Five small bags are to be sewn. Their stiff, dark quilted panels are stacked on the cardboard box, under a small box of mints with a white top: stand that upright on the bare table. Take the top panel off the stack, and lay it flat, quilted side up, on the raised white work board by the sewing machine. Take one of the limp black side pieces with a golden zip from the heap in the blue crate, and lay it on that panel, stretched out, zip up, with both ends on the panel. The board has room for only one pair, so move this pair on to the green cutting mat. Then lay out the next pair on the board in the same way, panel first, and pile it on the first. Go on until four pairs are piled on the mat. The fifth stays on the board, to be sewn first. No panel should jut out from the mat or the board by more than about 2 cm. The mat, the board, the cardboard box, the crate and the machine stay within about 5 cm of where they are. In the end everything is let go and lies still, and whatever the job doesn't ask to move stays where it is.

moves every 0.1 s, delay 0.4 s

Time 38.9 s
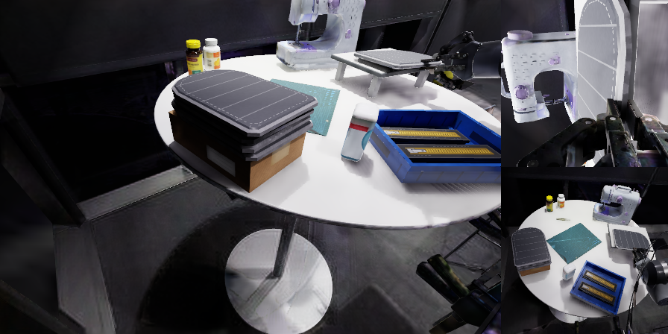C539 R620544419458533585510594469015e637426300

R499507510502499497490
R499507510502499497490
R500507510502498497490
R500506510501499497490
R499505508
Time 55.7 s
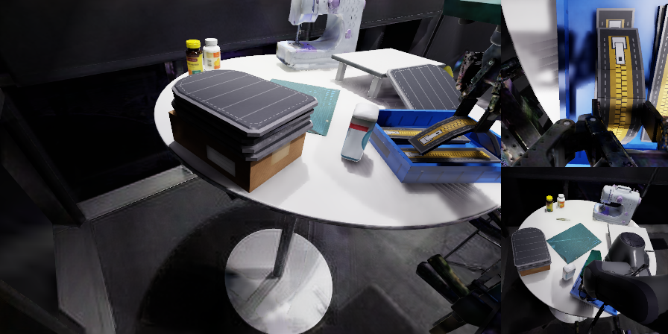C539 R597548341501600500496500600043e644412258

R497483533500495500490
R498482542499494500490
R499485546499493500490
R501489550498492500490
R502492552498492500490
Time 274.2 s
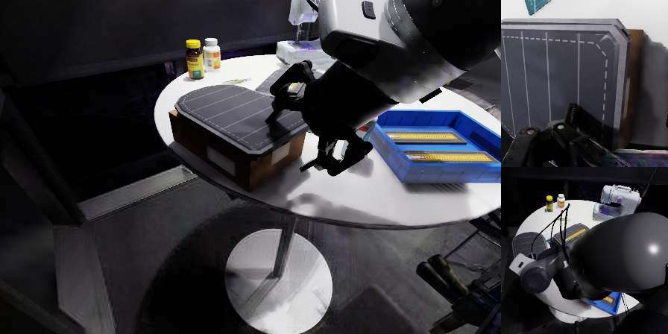C539 R516553328459582540559558444086e616423281

R512503489
R508502491
R502501495
R499500497
R498500498
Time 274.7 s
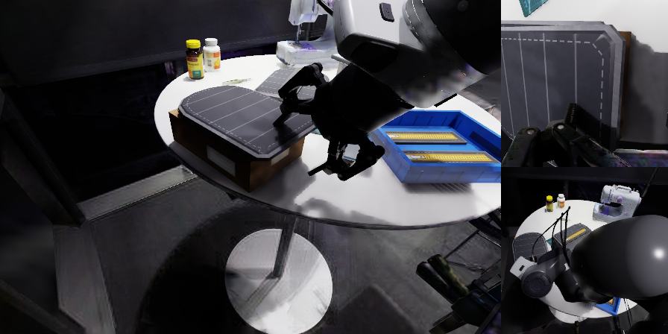C539 R519553326459582541559558444086e617422279

R498500498
R498500498
R498500498
R499500498
R499500498
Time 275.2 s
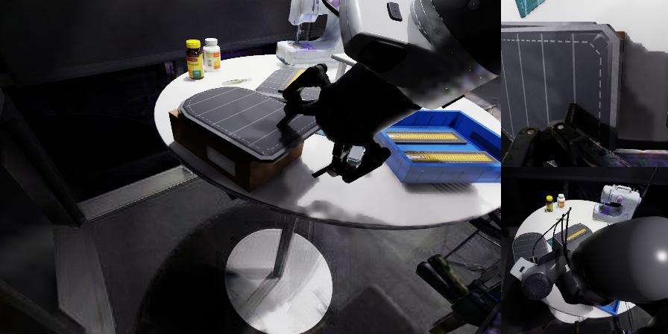C539 R520553325460582540559557443086e618421279

hold
hold
hold
hold
hold
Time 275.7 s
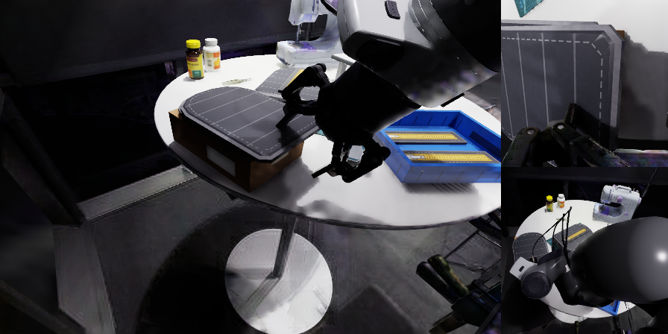C539 R520553325460583540559556443086e618421279

hold
hold
R500494501
R501487502
R501484502502500503500
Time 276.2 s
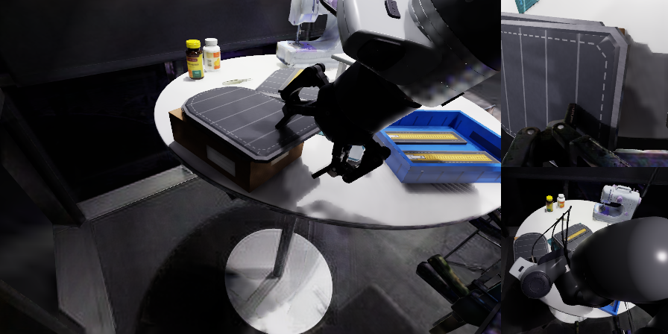C539 R520553324460583539560556443086e618421279

R502481503506500506500
R502481503512501511500
R501482504515502516500
R498482505519503520500
R496480505520504523500
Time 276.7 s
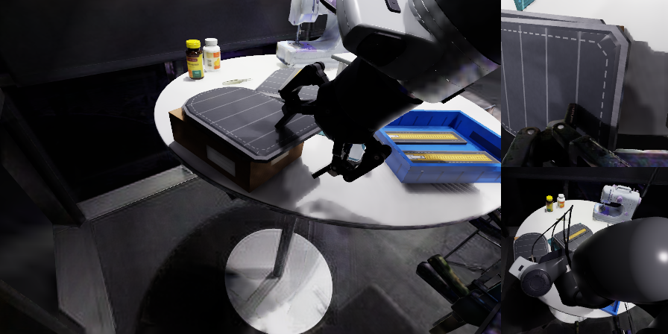C539 R520553324459583538561556443086e618421278

R494479503520503524500
R495477502520502524500
R495477501519501524500
R494476499519500525500
R491479499515499521465
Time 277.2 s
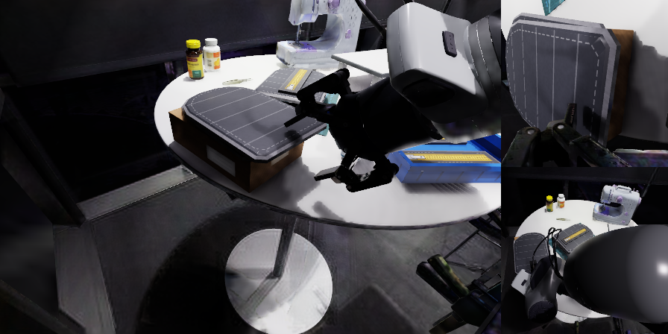C539 R521552323448568551551573455086e619420275

R488483499511499518465
R486486500506498513469
R485488500503498510479
R485488500502498508489
R486488499501498508500
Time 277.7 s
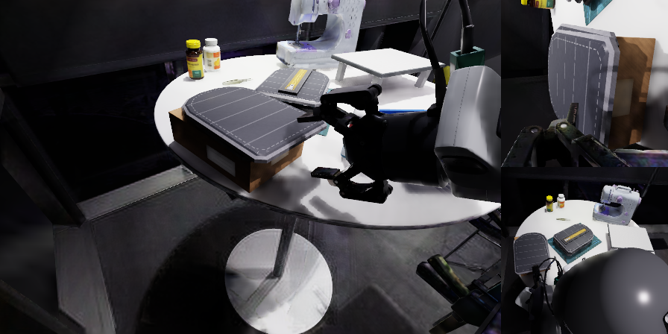C539 R523549324437542566533591473077e618419272

R486488498501498508500
R486488498501498508500
R488491498500498506500
R492495499500499504500
R496498501
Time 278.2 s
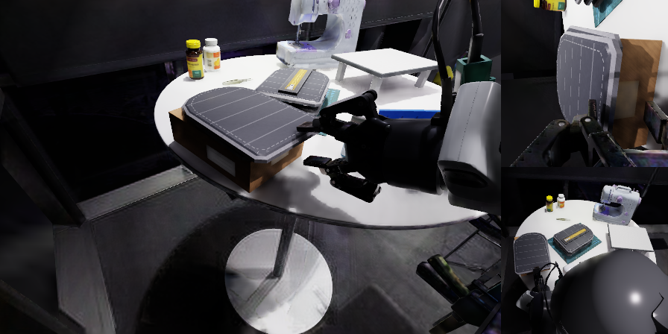C539 R523549325436537567529593476050e617420272

R498499502
R499500502
R499501502
hold
hold
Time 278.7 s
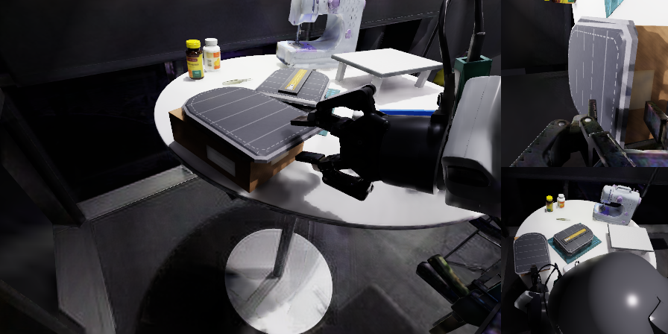C539 R520546324432532566523595478050e616420272

hold
hold
hold
hold
R500499500500500499460
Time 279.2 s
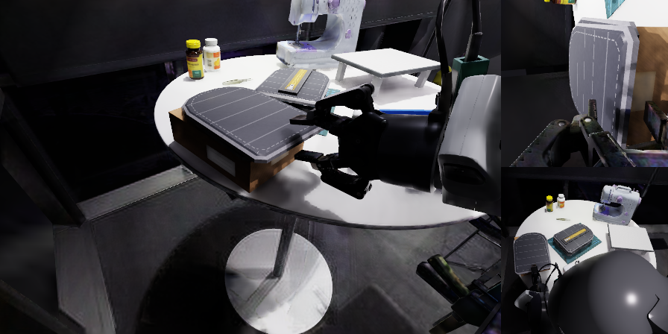C539 R519546324433532567523595478050e616420272

R500499500500500499460
R500500500500500499460
R501500500500500499464
R501500499500500499475
R501500499500500499485
R501500499500500499485
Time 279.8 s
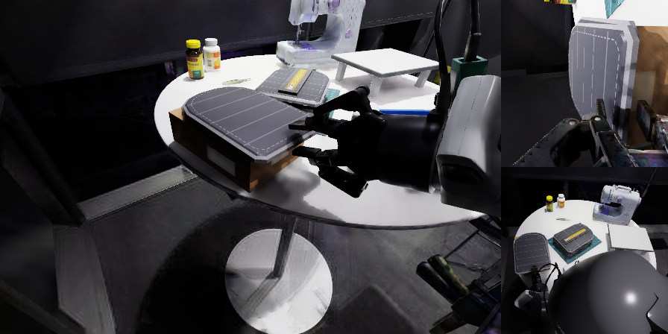C539 R519546324433532567523595477036e616420272

R501500500500500499485
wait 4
R501492499
R501484499
R501478500
R502473501
R502476503
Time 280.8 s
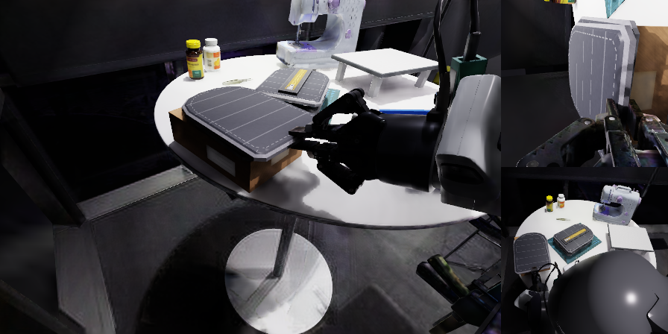C539 R519546324433532566523595478016e616420272

R503481504
R503487504
R504492504
R504494504
R504494504
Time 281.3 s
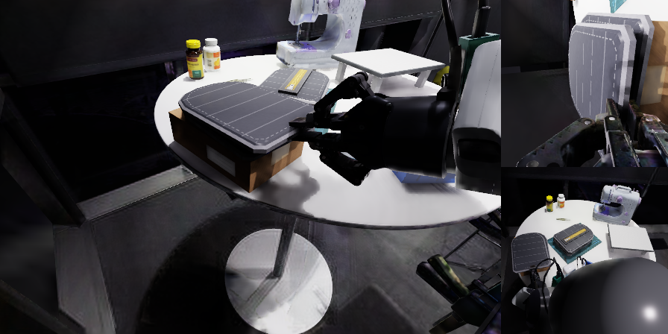C539 R518541323432535565525594476016e620418268

R504494504
R504494504
R503496503
R502497502
hold
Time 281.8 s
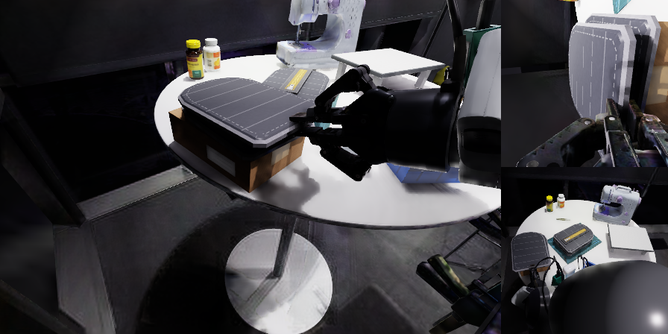C539 R518540323433534565525594476016e621418267

hold
hold
hold
hold
hold
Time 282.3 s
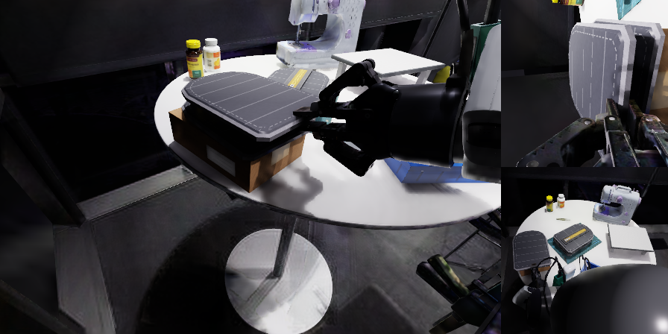C539 R520538324433533567524595478016e622417266

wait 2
R506498510499504500490
R513495519499508500490
R520490529499512500490
R524486536500514500490
R525485537500515500490
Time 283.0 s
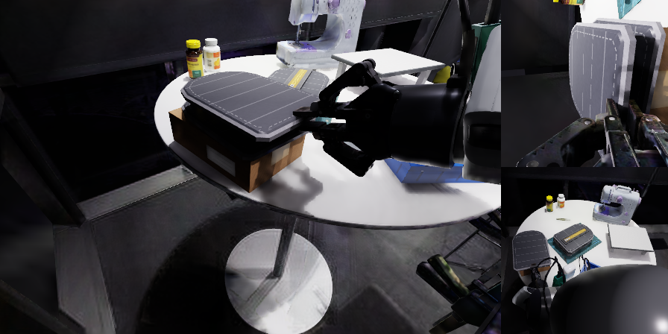C539 R520538324433532567523595477016e622417266

R526485538499515499490
R526486539499515499490
R525486539499515499490
R524487539498515499490
R523488540498515499490
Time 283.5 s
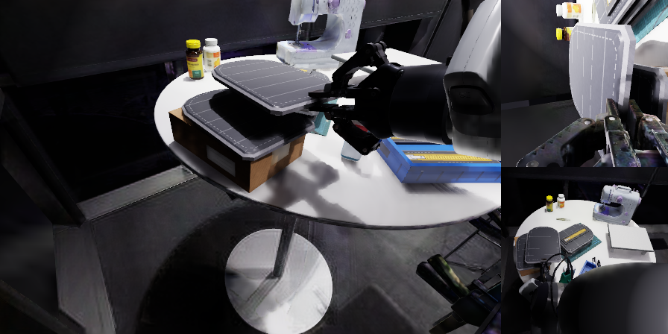C539 R527535336445532577518595473016e624416266

R522489539497515499490
R522490540497515499490
R522491541497515499490
R521492541497515499490
R521493542498515499490
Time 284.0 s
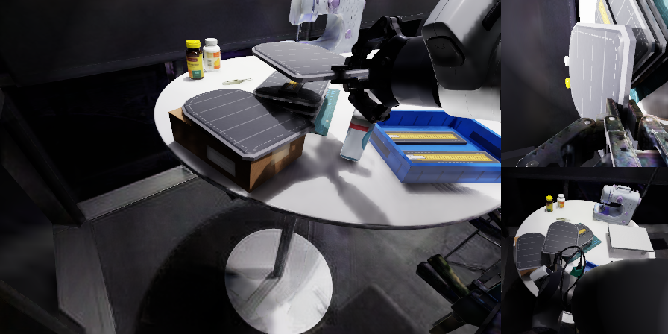C539 R539530350463532587511595470016e626416265

R521495543498515499490
R520497543498515499490
R520500544498516499490
R519502546498516499490
R519503546498516499490
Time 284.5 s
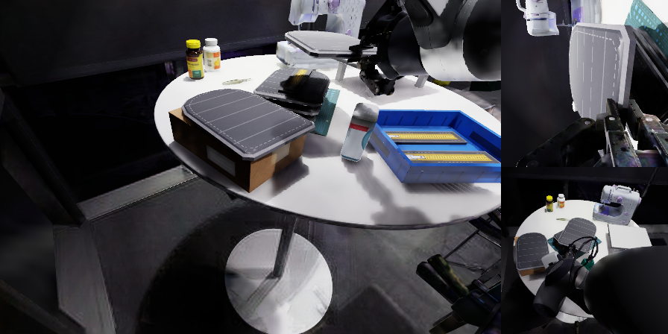C539 R549526365483533593504594467016e627416267

R519504547497517499490
R519505548497517499490
R517505546498516499490
R517507547498516499490
R518508547498517499490
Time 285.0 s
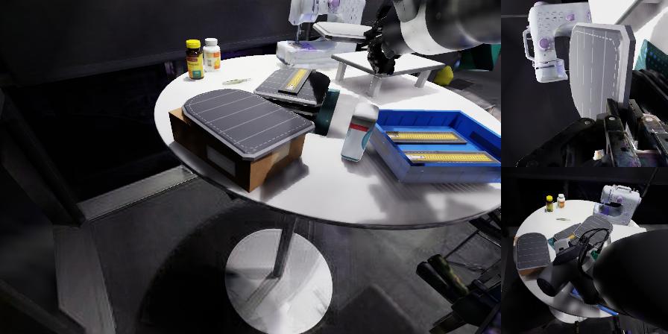C539 R560523379503534594495594466016e627417272

R516509544498516499490
R516510545497517499490
R517511547497518499490
R513511542498516498490
R514513544498518498490
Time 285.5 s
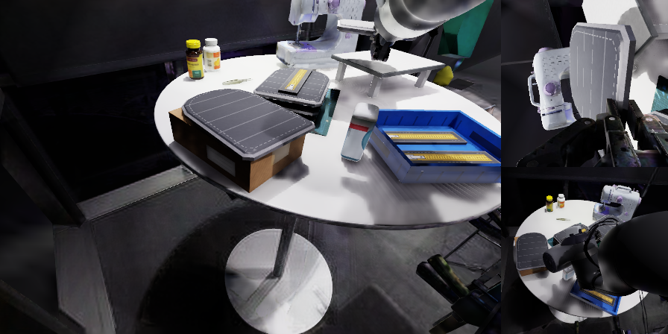C539 R570522393525536590486593467016e624420280

R516515545498520498490
R510514538498515499490
R511517539498517499490
R513518540498520499490
R514521540497523498490
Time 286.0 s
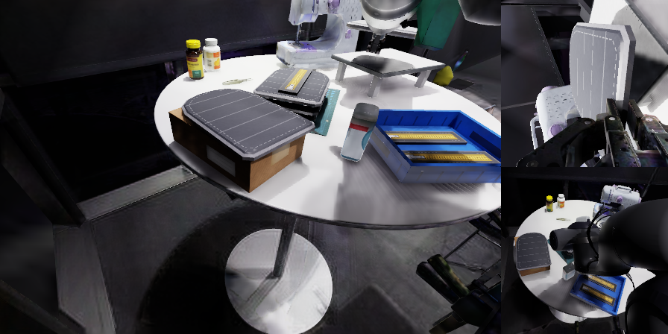C539 R579523406545537581478593469016e620425290

R513524540497524498490
R509529536498525498490
R506531531498524498490
R500526524499517498490
R495524519499511498490
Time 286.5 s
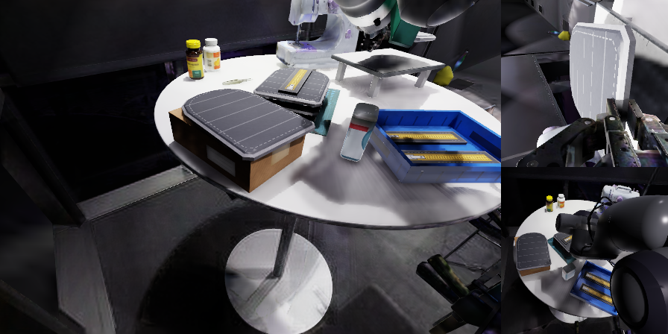C539 R587526416564539566470592474015e614435301

R494521514500507498490
R494518511500505497490
R495515509500504497490
R496512509500503497490
R497511508500502497490
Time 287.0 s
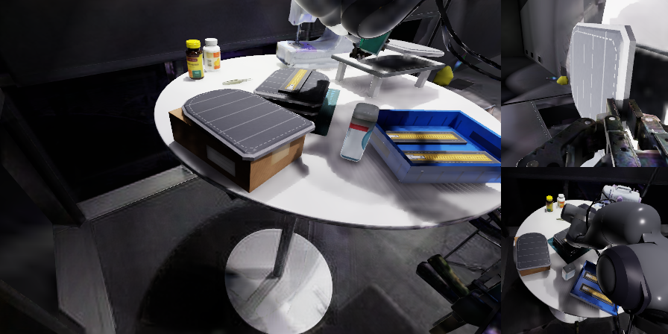C539 R591535423578542547463591480015e608450312

R497510508500501497490
R497511507500500497490
R497513506500500497490
R497512506500499497490
R497511506
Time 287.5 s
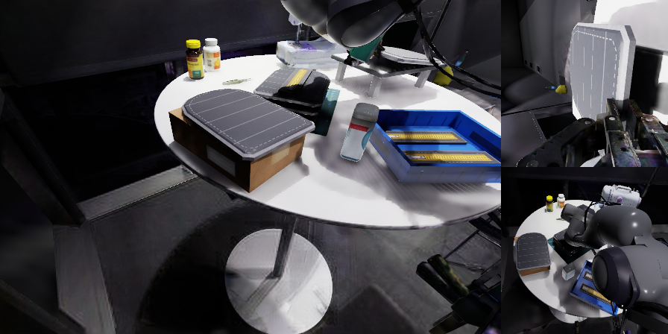C539 R591539424580542543462591481015e606456315

R497511506
R497510506
R497510506
R497509505
R497507505
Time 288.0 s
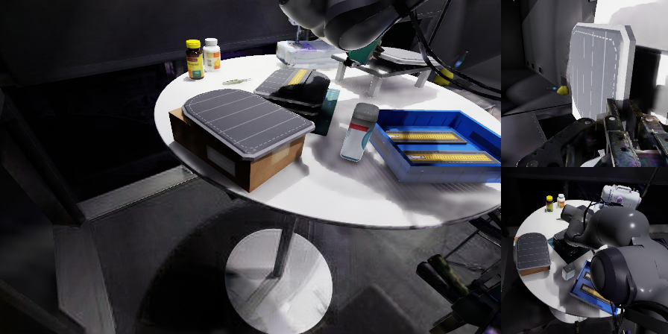C539 R591540424580541543463591482015e605457315

R498505503
R499502503
hold
hold
hold
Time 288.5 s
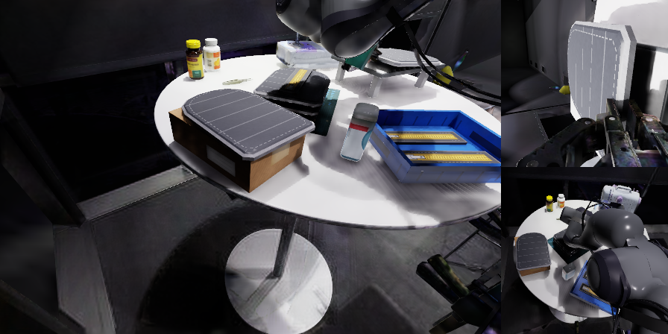C539 R590542425581539543465592482015e604460316

hold
R500499499500500501514
R500499499500500501511
R500499499500500501511
R501498499
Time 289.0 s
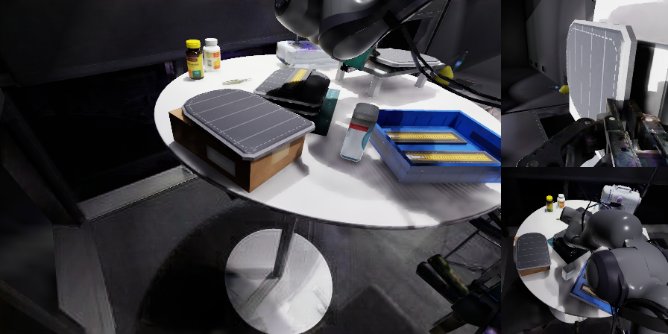C539 R590543426581539543465592481015e603461316

R502498499
R502498499
R501498499
R501498499
R500498498
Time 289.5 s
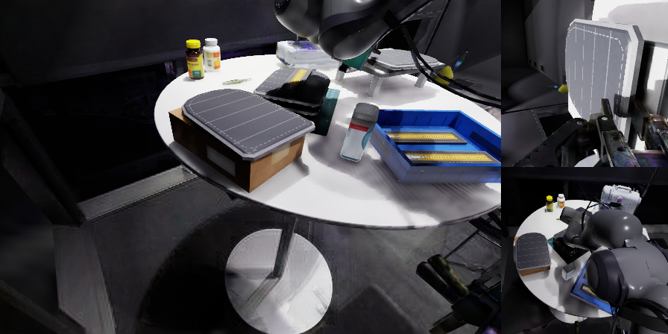C539 R589543426581540544465592481026e603461316

R500498498
R500498498
R500500498499500503500
R500501498497500507500
R496501496496500508500
R493500494496500506500
R488498490497499503500
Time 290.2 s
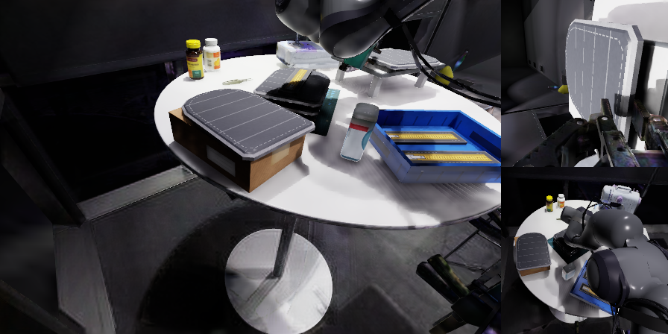C539 R590543426581540543464592481026e603460316

R483497488
R483496486501504503500
R486494486503510505500
R490492486506517508500
R492491487508521510500
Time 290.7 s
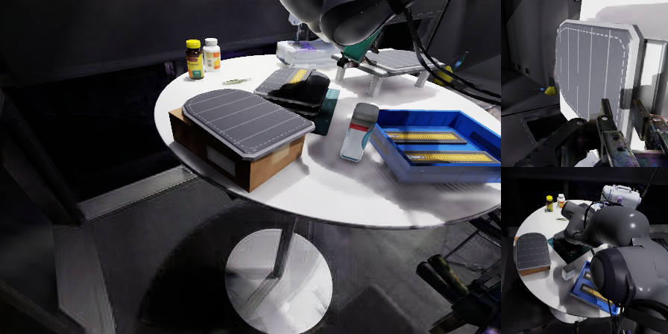C539 R587542425577549541456587479026e605458316

R494494487509523511534
R494498487509524512534
R495501486509525512531
R496503485509526512521
R498504484508526512511
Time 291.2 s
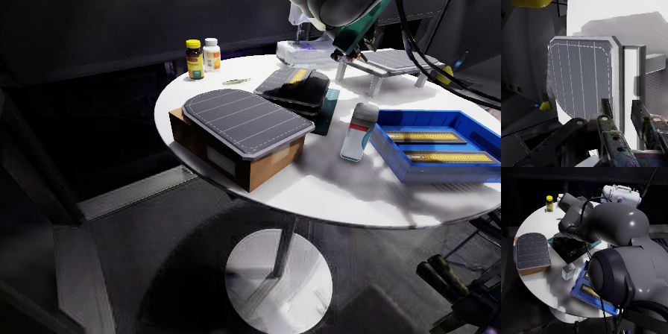C539 R582539420576556533445582488028e604457315

R500505483508526512500
R501505481508526512500
R503503479508526512500
R505501475508526512500
R506499472508525512500
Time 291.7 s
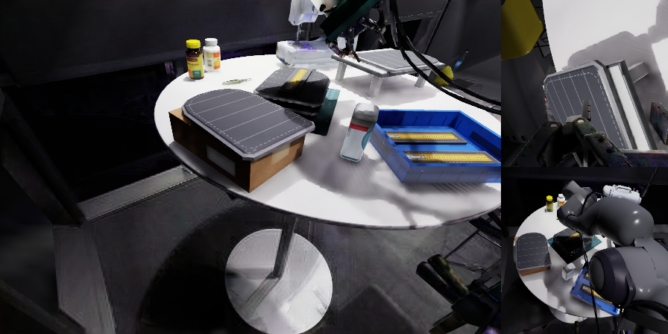C539 R581537414573566519432573511060e605458315

R508499469508525511500
R510500468508524511500
R512501466508524511500
R513502464508524512500
R515503461509525512500
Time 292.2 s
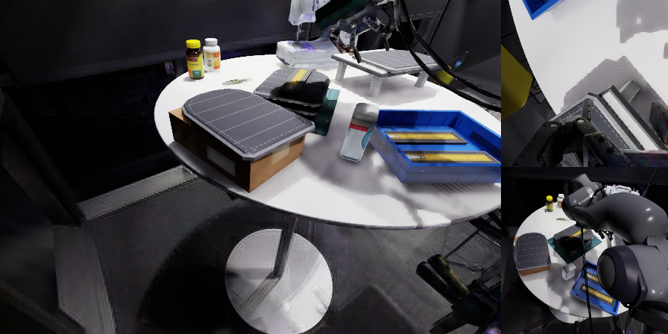C539 R580538407562578503428556541060e610453316

R516503459509525512500
R518503457508525511500
R519503455508524511500
R520504454508524511500
R520504453508525511500
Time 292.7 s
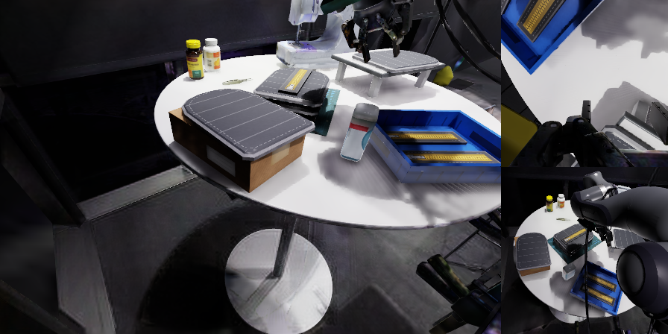C539 R581537399548588495434540563060e617443312

R521504451508525512500
R521503450508525512500
R521503450508524512500
R521503452508523510500
R517502461506518507500
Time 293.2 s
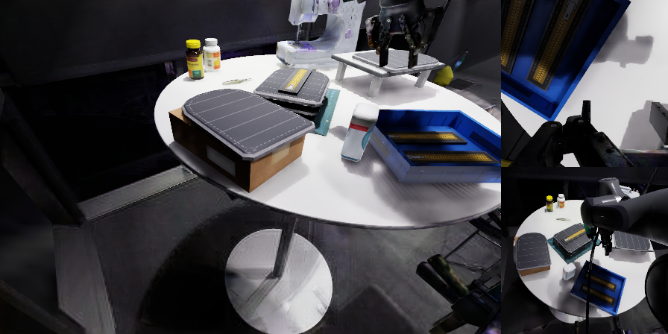C539 R585538385528596491453522585060e628428299

R515502466505516506500
R512502471505514506500
R510502475504512505500
R510502479503511504500
R508501483503509503500
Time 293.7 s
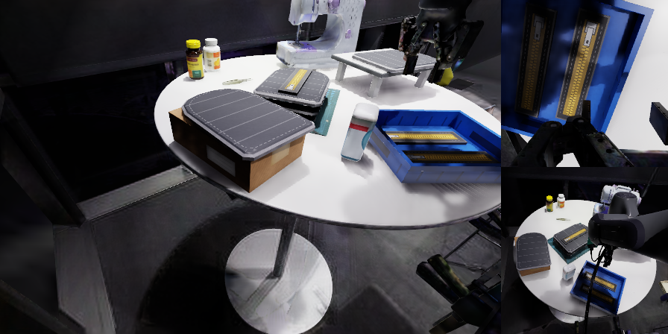C539 R590540372512599494473509596060e634418283

R506500488502507503500
R505500489502506502500
R504500490502507502500
R504500490502507502500
R504501489501507503500
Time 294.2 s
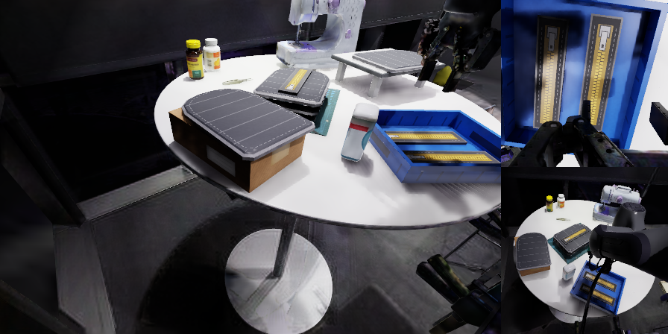C539 R593540364504600498485503599060e636415273

R504500492501505502500
R503500495500504501500
R502499497
hold
hold
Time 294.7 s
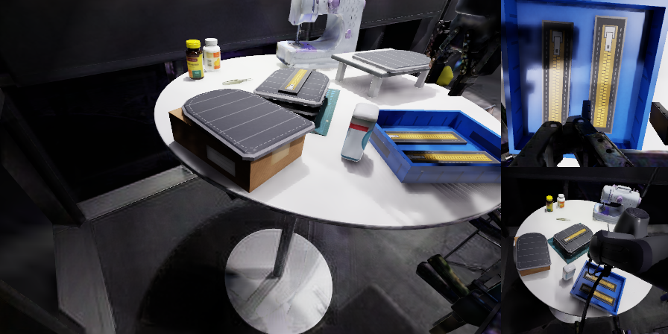C539 R594541360501600500491500600060e637414268

hold
hold
hold
hold
hold
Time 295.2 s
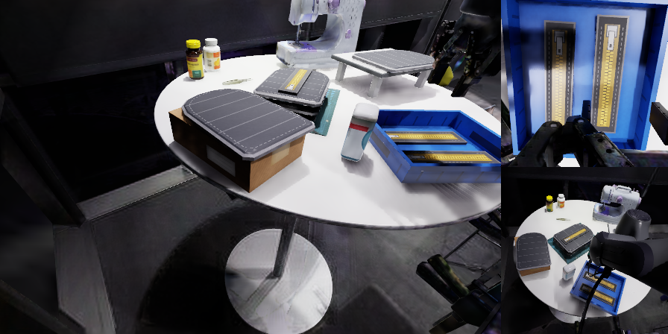C539 R594541359500600500493500600060e638414267

hold
R499509499
R499518499
R499533499500501500500
R499544501
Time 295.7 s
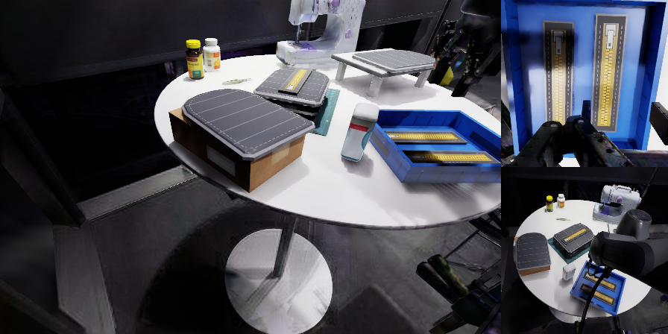C539 R595541359500600500494500600060e638414267

R499541503
R499540504500501499500
R499536506
R499532507
R498529506
R498525506
